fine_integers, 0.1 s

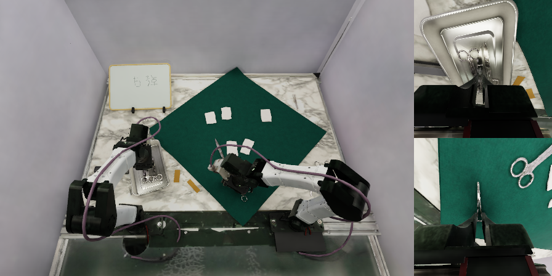R 134 -89 18, 16 28 -95, 89 -46 1, 15. L 231 287 36, 33 5 -94, 12 -99 -1, 12. Camera -154 41 950, 49 -1 -87, -2 -100 0
13409,-8897,1781,-25238,-15342,-4221,1452,23096,28650,3619,-30625,-1762,-5305,1193

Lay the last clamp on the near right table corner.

13229,-8586,1284,-25159,-15273,-4212,0,22993,28606,3235,-30721,-1660,-5174,3080
